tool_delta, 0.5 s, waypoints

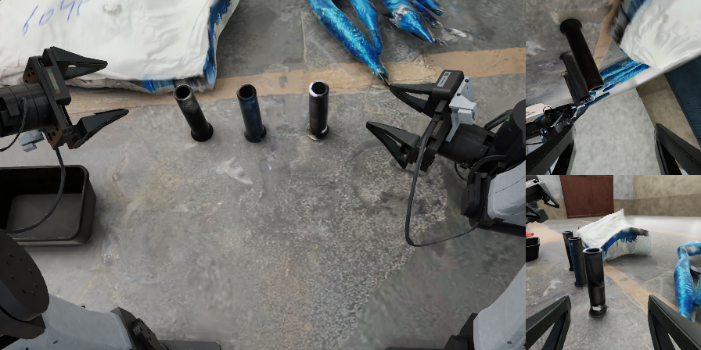R 133 579 349, -84 3 54, 54 1 84, 70. L -255 508 354, 69 50 52, -37 -38 85, 70. Camera 690, -7 91 40, 100 8 0

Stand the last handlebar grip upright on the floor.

R511501491501500500501 L500500500500500500501
